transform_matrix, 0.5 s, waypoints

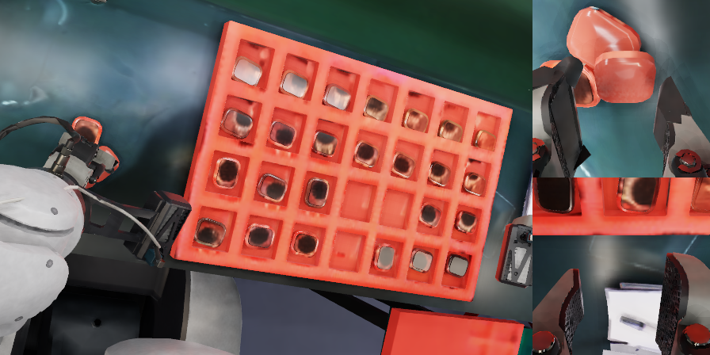R 251 -398 123, 0 0 -100, 100 1 0, 39. L 219 171 33, 21 -28 -94, -95 19 -26, 35. Camera 254 252 709, 1 -41 -91, 22 -89 40
right matrix: -0.013 1.000 -0.001 0.251 1.000 0.013 0.000 -0.398 0.000 -0.001 -1.000 0.123; gripper: 0.039
left matrix: -0.249 -0.946 0.208 0.219 -0.943 0.187 -0.277 0.171 0.223 -0.265 -0.938 0.033; gripper: 0.035

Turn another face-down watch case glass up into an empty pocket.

right matrix: -0.013 1.000 -0.001 0.251 1.000 0.013 -0.001 -0.398 -0.001 -0.001 -1.000 0.123
left matrix: -0.250 -0.946 0.205 0.221 -0.942 0.189 -0.277 0.170 0.223 -0.263 -0.939 0.021
